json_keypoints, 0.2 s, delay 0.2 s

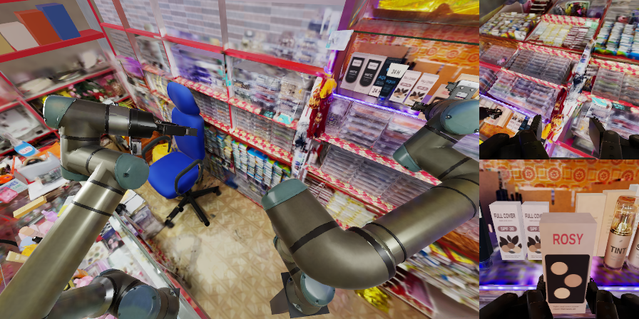R 411 -766 604, 65 -64 -41, -70 -72 1, 46. L 399 75 615, 28 -83 -48, 77 49 -41, 57. Camera -75 -50 980, 67 -4 -74, -10 -99 -3
{"right": {"points": [332.9, -689.6, 653.1, 433.8, -743.0, 603.7, 387.9, -789.9, 604.4]}, "left": {"points": [365.6, 174.9, 672.3, 428.2, 93.8, 599.0, 369.0, 56.2, 630.2]}}

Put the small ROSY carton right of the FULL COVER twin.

{"right": {"points": [390.7, -747.5, 645.8, 488.4, -804.3, 596.8, 449.4, -844.3, 597.1]}, "left": {"points": [365.3, 174.8, 672.2, 428.3, 94.0, 598.7, 368.6, 55.9, 630.3]}}
